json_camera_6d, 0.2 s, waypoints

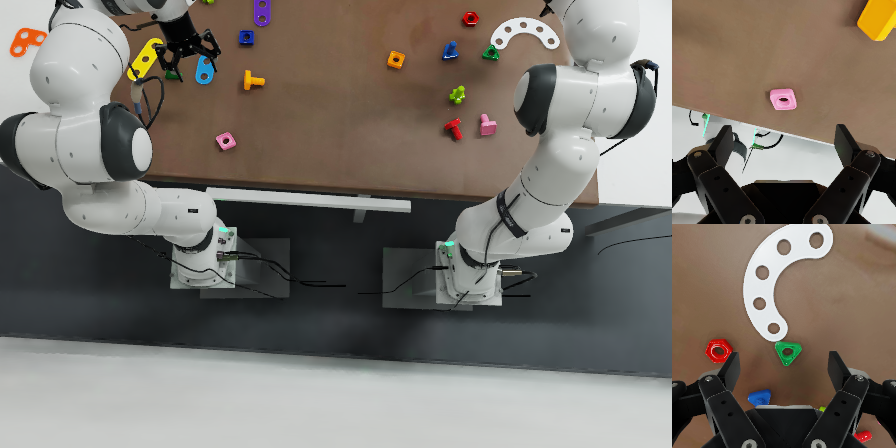R 537 -598 1147, 2 21 98, 44 88 -20, 81. L -359 -388 1111, 13 59 80, 95 -31 7, 88. Camera 1178, 0 -20 -98
{"right": {"position": [0.537, -0.598, 1.147], "rotation": [0.897, -0.437, 0.071, 0.442, 0.875, -0.196], "gripper": 0.081}, "left": {"position": [-0.359, -0.388, 1.111], "rotation": [-0.292, -0.748, 0.596, 0.948, -0.310, 0.074], "gripper": 0.088}}

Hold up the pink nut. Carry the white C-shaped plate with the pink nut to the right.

{"right": {"position": [0.579, -0.629, 1.256], "rotation": [1.000, -0.029, 0.009, 0.030, 0.979, -0.201], "gripper": 0.083}, "left": {"position": [-0.329, -0.278, 1.179], "rotation": [-0.432, -0.581, 0.689, 0.854, -0.509, 0.106], "gripper": 0.088}}
